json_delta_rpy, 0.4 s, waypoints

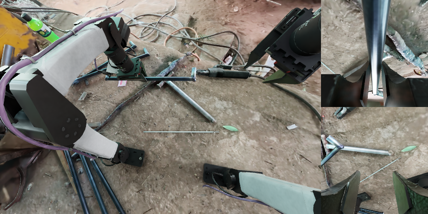R 308 -187 275, 33 -5 -94, -55 -82 -15, 55. L 349 179 109, 2 -11 -99, 100 10 1, 19. Camera 94 6 551, 28 16 -95, 17 -98 -11

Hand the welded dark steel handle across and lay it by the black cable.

{"right": {"position": {"x": 3.9, "y": 27.2, "z": -8.0}, "rotation": {"roll": 5.5, "pitch": 4.7, "yaw": -13.4}, "grip": 0.63}, "left": {"position": {"x": 4.9, "y": -71.9, "z": 26.6}, "rotation": {"roll": 0.2, "pitch": -5.9, "yaw": -0.8}, "grip": 0.00}}
